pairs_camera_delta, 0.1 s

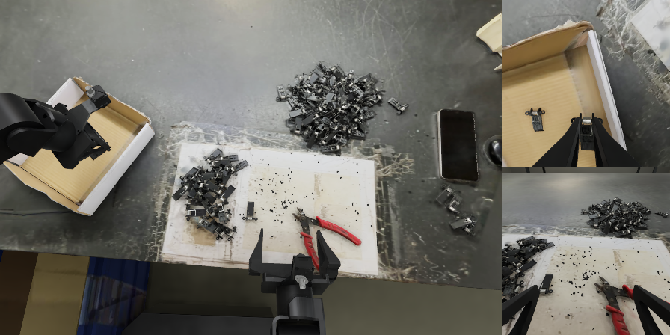R 71 124 504, 3 -78 63, 100 3 -1, 99. L -300 -45 558, 21 10 97, 67 71 -22, 14. Camera 600, -1 -29 -96

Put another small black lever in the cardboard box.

R: position x=+0 y=+0 z=+0 grip=-1 | L: position x=-28 y=-21 z=+10 rotation rx=+1.5 ry=-0.5 rz=-6.0 grip=-14
